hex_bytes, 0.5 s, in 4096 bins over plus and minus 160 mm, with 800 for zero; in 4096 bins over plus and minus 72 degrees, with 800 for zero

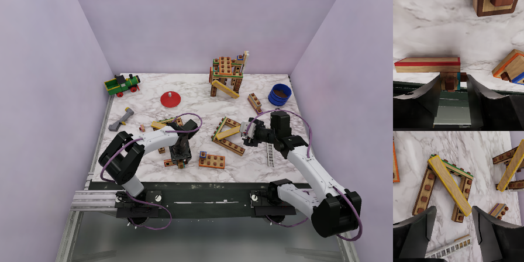R 245 783 432, -66 57 49, 20 -49 85, 66. L -50 901 330, 0 100 6, 98 -1 21, 42. Camera 939, 2 87 48, 100 -2 0

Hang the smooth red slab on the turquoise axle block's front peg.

8008008008008008003DE8027FF8108068047FE1C7
